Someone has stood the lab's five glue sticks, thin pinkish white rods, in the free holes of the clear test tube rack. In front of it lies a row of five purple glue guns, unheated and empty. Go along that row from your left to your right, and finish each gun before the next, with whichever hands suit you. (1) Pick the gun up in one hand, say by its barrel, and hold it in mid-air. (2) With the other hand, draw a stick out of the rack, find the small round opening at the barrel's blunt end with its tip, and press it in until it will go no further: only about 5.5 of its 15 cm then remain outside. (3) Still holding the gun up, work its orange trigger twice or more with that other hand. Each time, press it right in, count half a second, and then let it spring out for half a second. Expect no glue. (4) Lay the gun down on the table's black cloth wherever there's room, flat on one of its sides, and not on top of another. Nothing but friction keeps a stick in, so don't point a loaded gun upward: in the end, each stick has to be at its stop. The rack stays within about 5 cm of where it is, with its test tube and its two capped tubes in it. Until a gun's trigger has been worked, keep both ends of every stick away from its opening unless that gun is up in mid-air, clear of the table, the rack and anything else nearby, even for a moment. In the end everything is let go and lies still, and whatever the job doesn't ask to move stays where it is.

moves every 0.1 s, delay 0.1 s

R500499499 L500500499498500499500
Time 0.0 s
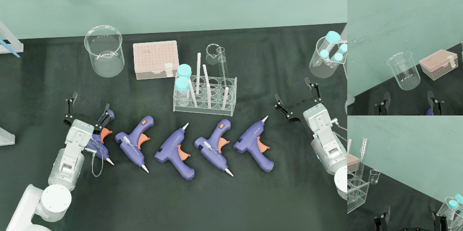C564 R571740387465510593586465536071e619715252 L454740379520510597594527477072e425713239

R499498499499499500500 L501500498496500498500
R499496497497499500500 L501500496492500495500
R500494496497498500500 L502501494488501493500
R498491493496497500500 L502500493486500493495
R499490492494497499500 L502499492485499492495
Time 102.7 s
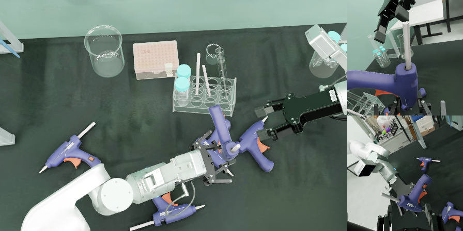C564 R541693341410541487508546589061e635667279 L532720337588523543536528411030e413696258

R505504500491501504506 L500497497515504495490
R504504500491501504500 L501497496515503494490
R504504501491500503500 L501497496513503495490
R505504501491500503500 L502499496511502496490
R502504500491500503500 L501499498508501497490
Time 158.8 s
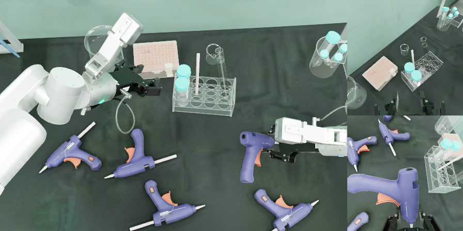C564 R551735349432568528512472595030e640658273 L491713381553565555575494435040e411668279

R498491490497506513490 L523507521498500499493
R500494492498505510490 L521505516e521508517
R500494491497504510490 L521505516499501499500e522508516
R498491490496505513490 L525508520498500498500
R501495492497504509490 L521507515
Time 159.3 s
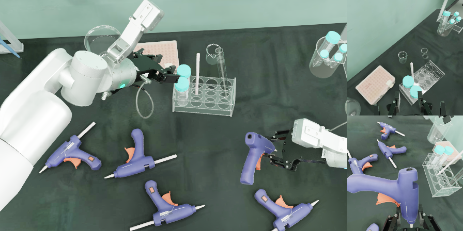C564 R550731344421554531525482595030e643660267 L501716391554566553575491435034e421670288

R500495492497503509490 L519505513499500499494
R499493492497504510490 L517504515499500500494
R500495492497503509490 L518504514
R499496494497502506490 L512502510
R500498495497502505490 L510502508500500499500
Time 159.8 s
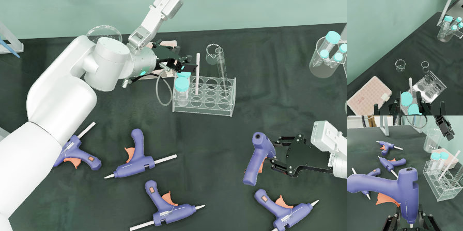C564 R550728341416543533532491594030e645661263 L509718397554566552575489435029e431670294

R500497495498501506490 L509502507
R500498495498501505490 L508503506
R500499496498501504490 L507502505
R499497496498501504490 L507501505499501500500
R500498497e502504495 L505501503
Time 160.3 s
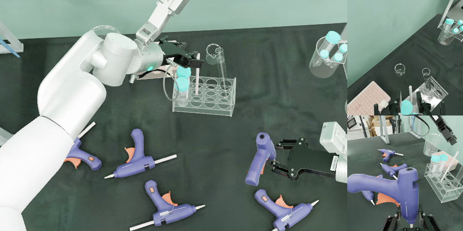C564 R550727340414537534535497594030e646662261 L512719400555566551575488435029e436670297

R500498496499500503490e501504495 L505501504
R499498496499501504490 L506502504
R499499497 L506501503
L503500501
hold
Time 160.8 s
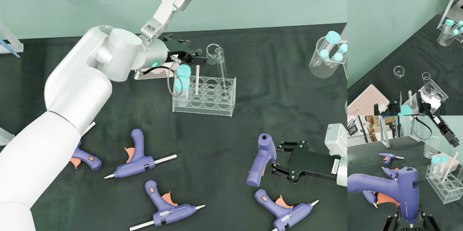C564 R550726338412534534536500593030e646663260 L514720402555566551575488435029e439670298

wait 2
L503505501
L505510502
L508521502
L510529502
L509528499
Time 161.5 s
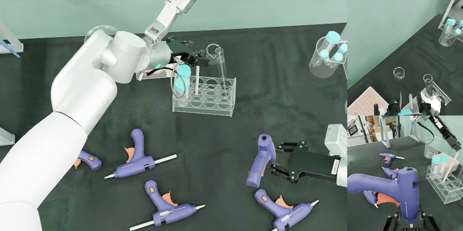C564 R550726338412534534536500593030e646663260 L517726403555566551575489434029e442672299

L506524498500499500500
L503517499
L502513498
L501506499500500500471
L501504499499501500471
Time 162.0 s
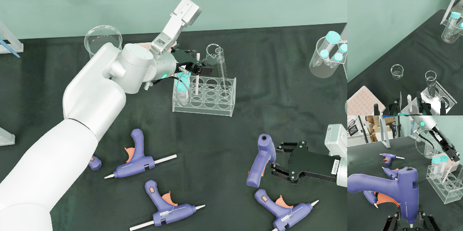C564 R550726338412534534536500593030e646663260 L518733403555565552575489435016e445675299

L500502499499500500484
L499502499500500500495
L500502499500500500495
L500502499500500500495
L500499498
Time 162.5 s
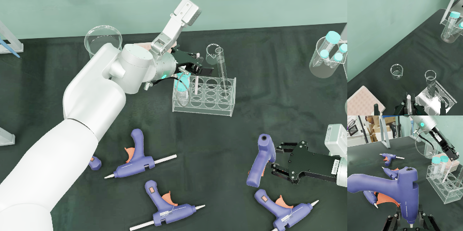C564 R550726338412534534536500593030e646663260 L518733403555565552575488435006e445675299

L500496497
L500484497
L501473498
L501457500
L501449500
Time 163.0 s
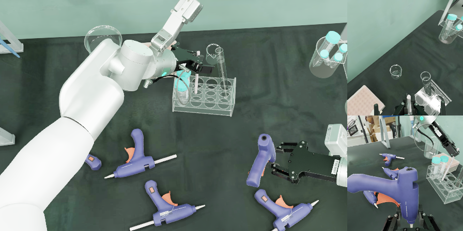C564 R550726338412534534536500593030e646663260 L518725401554567551575488435006e442672299

L503444498
L504445495501502499495
L509451486500505499495
L513456478499506499495e493489499
L518463468498508499495e492492498
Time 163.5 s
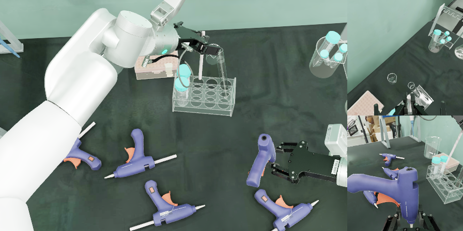C564 R550726338412534534536500593030e646663260 L521701396557567547572487432006e438664299

L521467462499510499495
L519472465499509499495
L517476469499508499495
L515479473499507500495
L515479472499507499495e495483499
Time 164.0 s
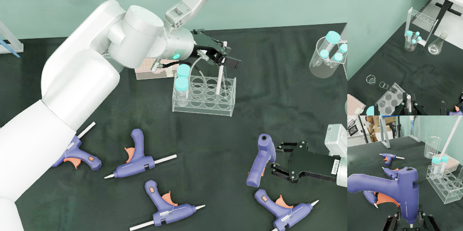C564 R550726338412534534536500593030e646663260 L530689379564568536561484422006e435660298

L516478472499507499495e494480499
L512480474500507500495
L514480473500507500495
L514479472499507499495
L515478471499507499495e498478499
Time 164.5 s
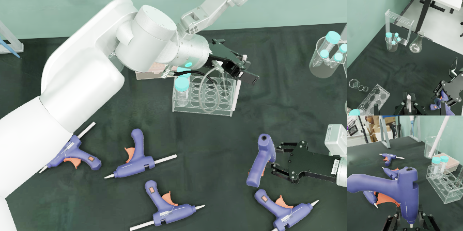C564 R550726338412534534536500593030e646663260 L538680365568568526551481416006e433654298

L515481473499507499495e498476498
L510486480500505500495
L509489483500504500495
L509491485500504500495e499483498
L507493490500503499495e498480497
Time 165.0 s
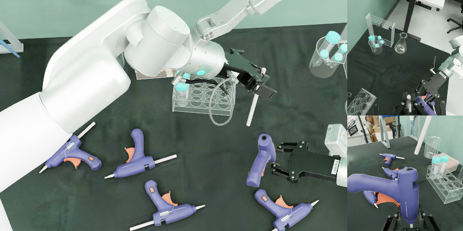C564 R550726338412534534536500593030e646663260 L544674354572568518542478412006e433647298

L503497493
L503498493500502500495
L505498491
L505498494e500486498
L506498492500502499495e500484497
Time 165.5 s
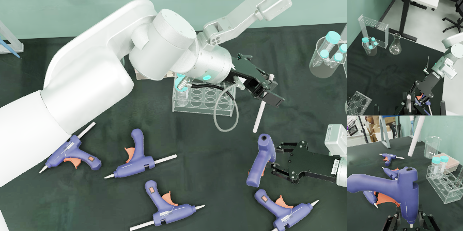C564 R550726338412534534536500593030e646663260 L546673350572567516540477411006e433643297

L503501496
L502504497
L502503498
L501501498e501495499
Le500495499
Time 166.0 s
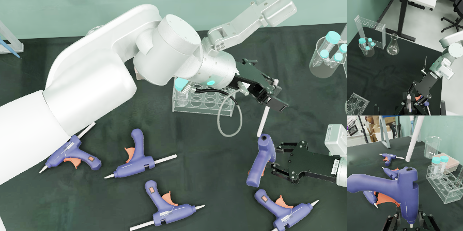C564 R550726338412534534536500593030e646663260 L547674349573567515539478411006e433640296

hold
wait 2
L501500499
L502502499
L503504499
L503505498500500499495
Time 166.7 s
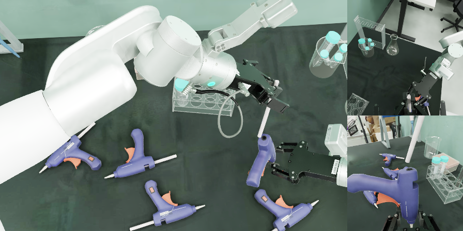C564 R550726338412534534536500593030e646663260 L548674349573567516539479411006e433639296

L503506497e500496499
L502507498e500495499
L501504500
L503502501
L502501501501500500495
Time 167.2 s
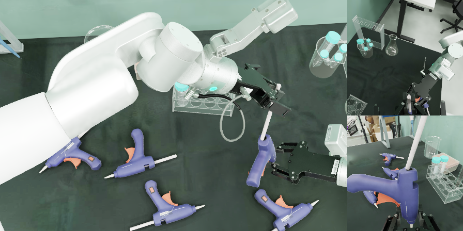C564 R550726338412534534536500593030e646663260 L549676349573566515539478410006e431639295

L501501500501500499495
L493500497503499492495
L486500495505498485495
L482502493505498484495
L484504493505498487494
